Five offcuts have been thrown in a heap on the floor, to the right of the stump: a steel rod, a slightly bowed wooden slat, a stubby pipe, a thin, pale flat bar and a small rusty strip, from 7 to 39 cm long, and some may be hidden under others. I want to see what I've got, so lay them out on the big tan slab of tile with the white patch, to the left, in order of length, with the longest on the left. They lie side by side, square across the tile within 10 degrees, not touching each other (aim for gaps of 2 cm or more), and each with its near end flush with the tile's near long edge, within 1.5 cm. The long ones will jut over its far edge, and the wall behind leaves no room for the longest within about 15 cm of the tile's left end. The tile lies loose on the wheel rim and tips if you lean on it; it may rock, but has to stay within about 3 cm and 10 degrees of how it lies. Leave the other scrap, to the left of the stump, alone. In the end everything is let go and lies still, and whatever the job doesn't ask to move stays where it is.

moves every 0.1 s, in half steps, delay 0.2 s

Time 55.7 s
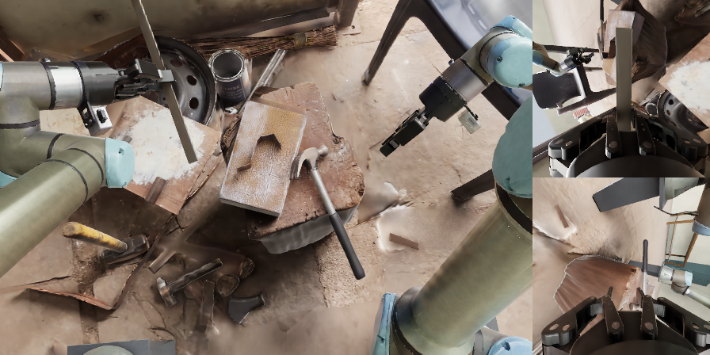C575 R556724321437560451467422447050 L443692351565567535430571494030

R560628445528482473500 L372586546497522543490
R557630442528480473500 L372590546497524541490
R557630442528482473500 L372590546496526539490
R553628440526482473500 L376592545496528537490
R553628438526482473500 L376594545494530537490
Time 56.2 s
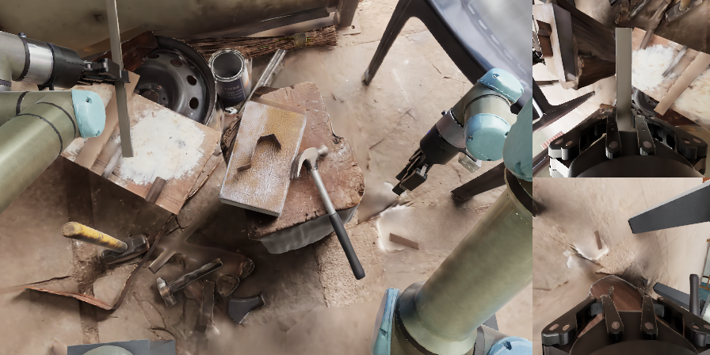C575 R570754308459582460461445426050 L413710362545586525411544508030

R550630437528482473500 L378598545492530538490
R550630435528482473500 L378600545492532536490
R542632438528484475500 L383604542491532534490
R537634443526486475500 L385606542491532532490
R525628457525490482500 L404606532490528528490
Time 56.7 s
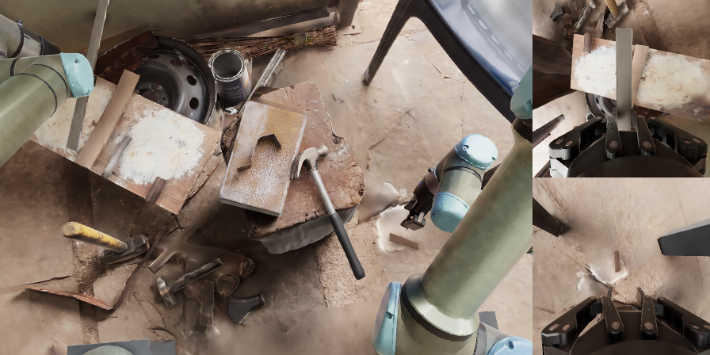C575 R582783294483596476464472411050 L385732372522597513406517529030

R517620469522494486500 L418604528491524522490
R507590483517496493500 L452584514494514511490
R503566491512498496500 L473564509495506507490
R502530500 L494534499
R502512500 L496516501
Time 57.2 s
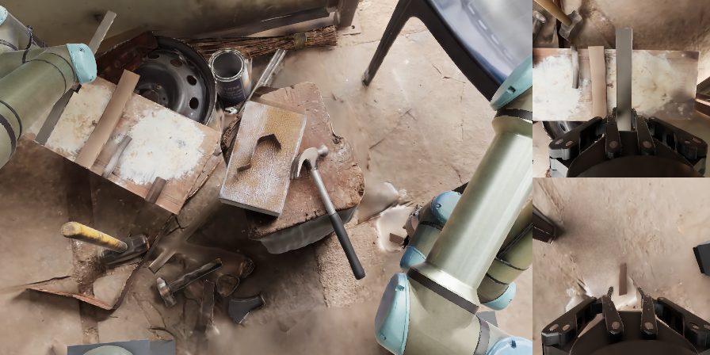C575 R586809286496600493467492406050 L367753379506600505411503546030

L502504500
L502504498
L502504498
L500504498
L500504498
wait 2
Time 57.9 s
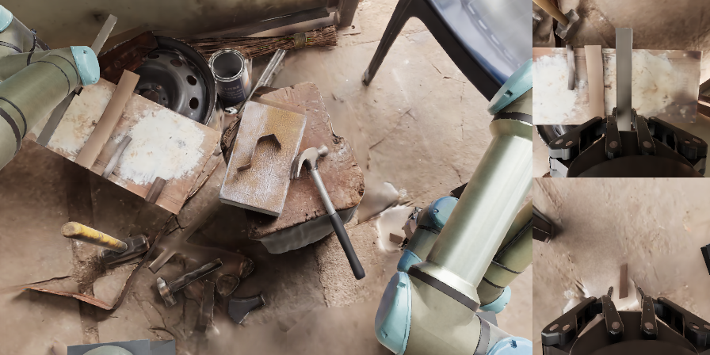C575 R586812286496600495467494406050 L366756379505600504411503546030

hold
R500504502 L502510500
R500508502 L502518500
R500518502 L504542501
R498524500 L506558501502500500490
R498530500 L509572503
R498530500 L507574503
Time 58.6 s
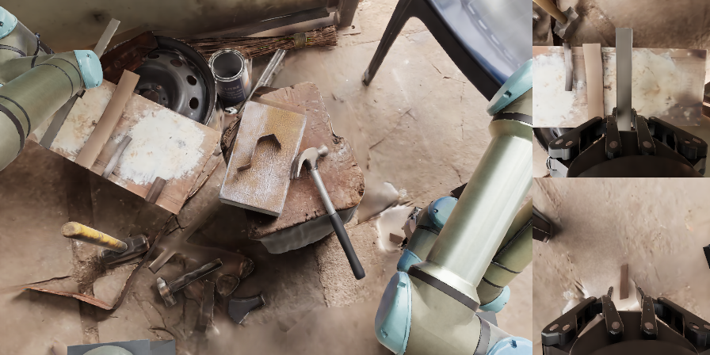C575 R587814287496600495467494406050 L367761379505600504411503546030

R498526498 L505562503
R500520498 L503544504
R500516500 L503526504
R500516500 L502522502
R500510500 L503512504
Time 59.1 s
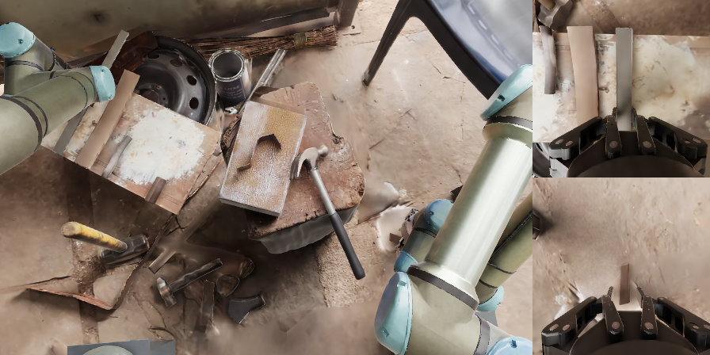C575 R586819286496600495467494406050 L368774379505600504411503546030

R498504498 L500504502
R500500502500498498460 L501498504500500500518
R500500502500498498460 L500498502500500500518
R500500502500500500460 L500498502500500500518
R500500502500500500468 L500500500500500500512
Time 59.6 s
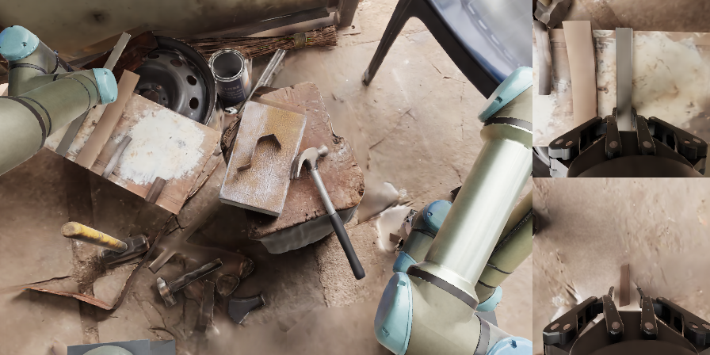C575 R586821286496600494468494405040 L368777380505600504411503546033

R500500502500500500477
R500500502500500498477
R502500500500500500477
hold
hold
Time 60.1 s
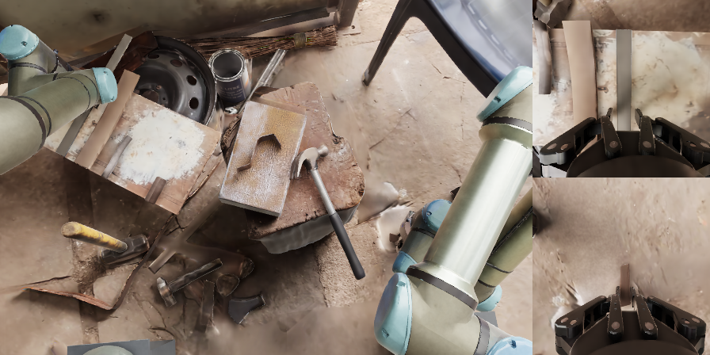C575 R586821286497600494468494406023 L368776380505600504411503546048

hold
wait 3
R500486500 L500484500
R500472500498500500490 L500470500
R500442502494500501490 L506430497502500498500
R500424502490500500490 L513404496503498495500
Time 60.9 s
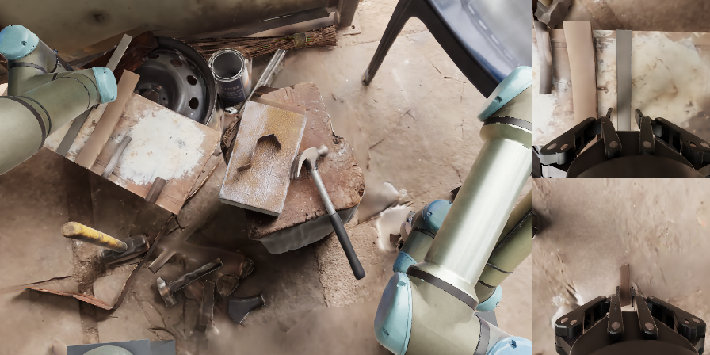C575 R586820286496600494468493405023 L368775380505600504411503546048

R496386513484504501490 L542378485506492489500
R491364520480506503490 L569374474509486482500
R484348537478512512490 L599378463512480474500
R479352544479514518490 L609388461513478469500
R473354555480518524490 L619400458513476467500
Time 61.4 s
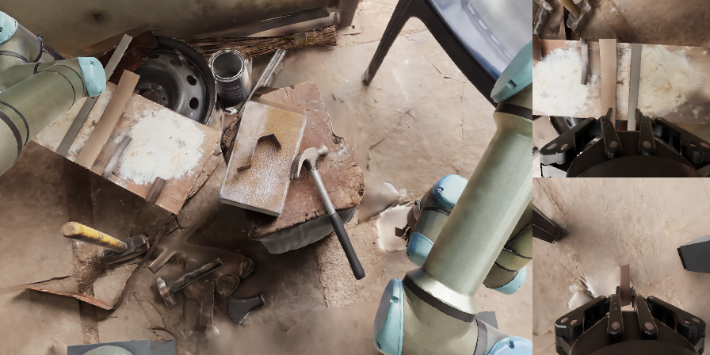C575 R585797288494598483466482408023 L377752376513599509409508541048

R469354558482520523490 L623402457512476465500
R464356561480522526490 L624408455510476464500
R459358560478522526490 L626408454510476462500
R454360563476520528490 L628410452510478462500
R449360559476520528490 L628410452509478460500
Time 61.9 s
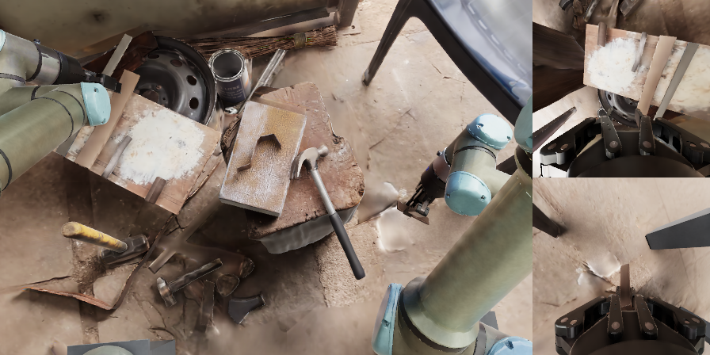C575 R577764300472591469458459419023 L404730367536591522408531525048

R443362560474520529490 L628412452507480458500
R439364557474520529490 L628414452505480457500
R432366556472518527490 L629414450503482457500
R428366553472518527490 L629416450503482457500
R424368553470516527490 L629416450503484455500
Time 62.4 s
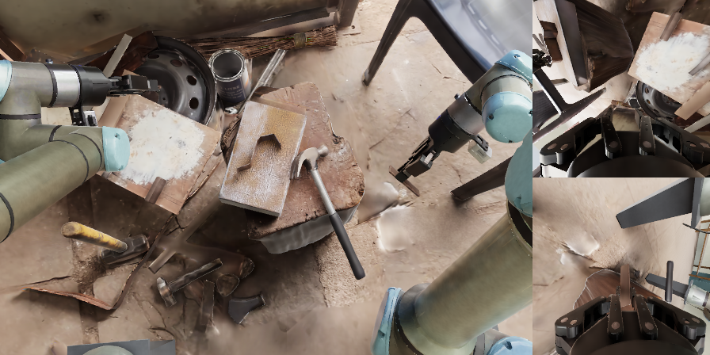C575 R565733313447574458459434437023 L434710356558573535420558512048

R419370552470516529490 L629416450502486453500
R415374549468514530490 L629416450500488453500
R410376545468514530490 L629418448498488454500
R408378544468512528490 L628420450498490454500
R406378544468512528490 L627418448498492452500
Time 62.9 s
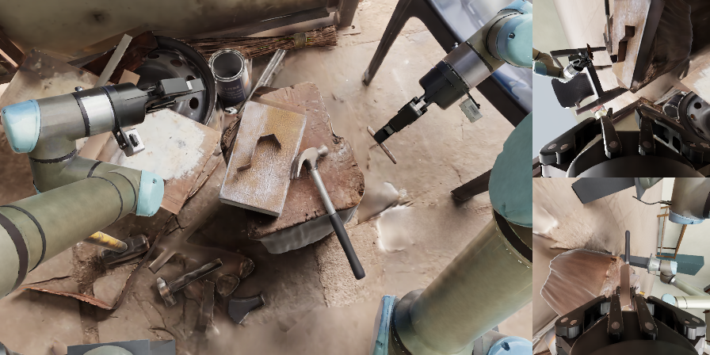C575 R546703324427548451470414460023 L463690345576548544445583505048

R406380544466510528490 L628420450498494452500
R404382543466508528490 L627420448498494452500
R409390540468506526490 L620426454496496454500
R415398537472504525490 L612430455497498458500
R436424527479504518490 L586446467499500468500
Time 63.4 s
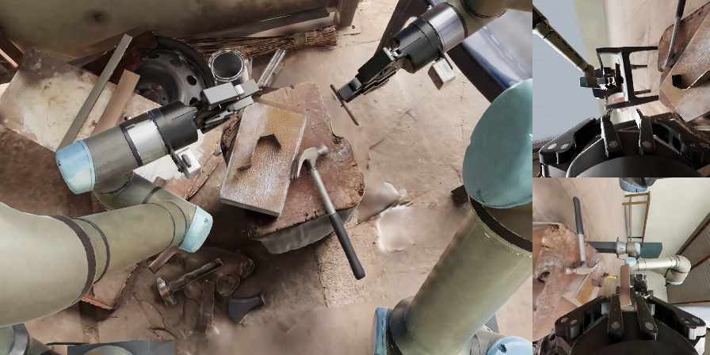C575 R525675334416517449488402486023 L493671333586517549479598502048

R453446520484502513490 L563460475500500476500
R477474508491500506490 L529480489498500488500
R491488506 L513492496
hold
hold
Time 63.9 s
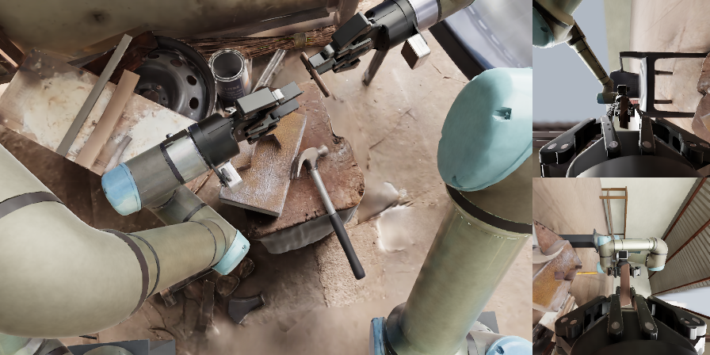C575 R513661339414500449500400501023 L508662327587500549500600500048

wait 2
L503500504500508500500
L505502507500516500500
L521504517500526500500
L534506523500532500500
L544504523500522500500
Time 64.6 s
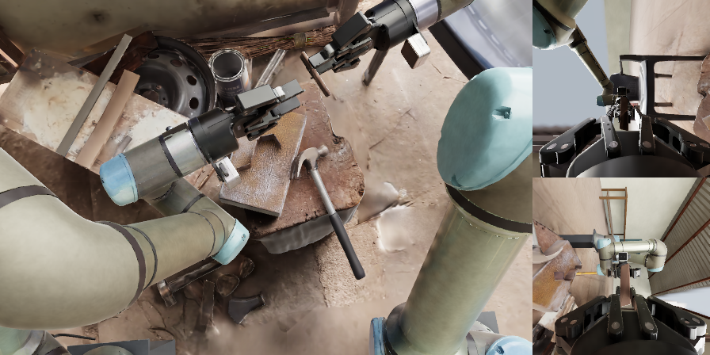C575 R513661339414500449500400501023 L509662328590500543500600500048

L544504519500510500500
L537502512
L526502510
L511502504
L504502501
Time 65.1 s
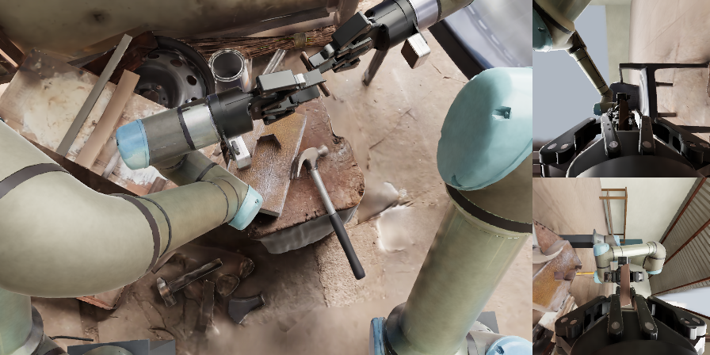C575 R513661339414500449500400501023 L518662332595500532500600500048

L500502500500500500460
L500502500500500500460
L500500500500500500460
L500500500500500500467
L500500500500500500480
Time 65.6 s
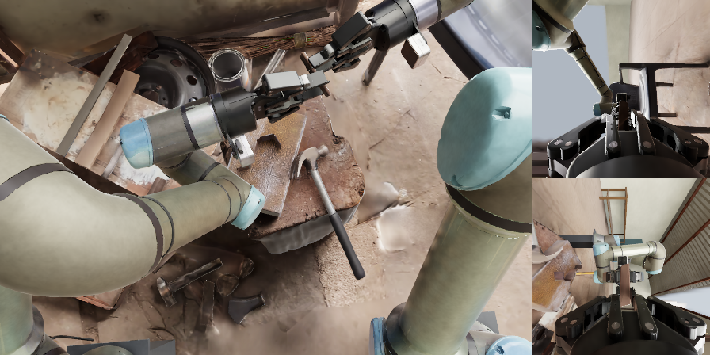C575 R513661339414500449500400501023 L519662332595500532500600500027

L500500500500500500480
L500500500500500500480
hold
R500500500500500500520
R500500500500500500520
R500500500500502500520
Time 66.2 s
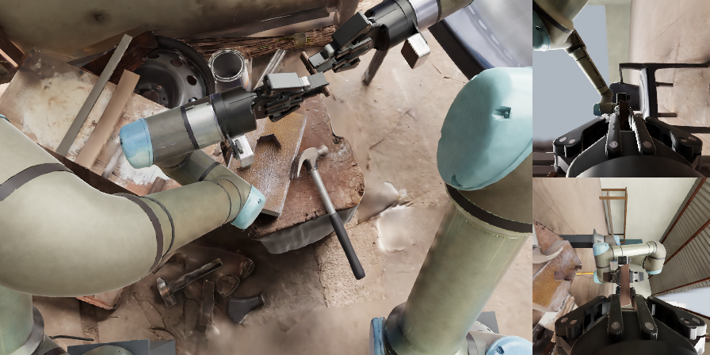C575 R513661339414500449500400501023 L519662332595500532500600500020

R500500500502500500512
R511500506 L485502492
R524498512 L471502485500498502490
R554500530 L431522475501498518490
R574502542 L406538471504498534490
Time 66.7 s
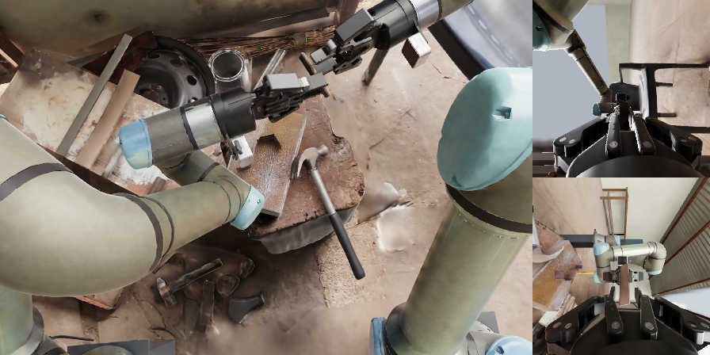C575 R514661339414500449500400500043 L518663332595500532500600500020

R588502550 L376568474505500554490
R587502548 L369582479506500562490
R567502537 L360596487505504566490
R547502527 L363598491505508564490
R520502511 L365598494504512562490
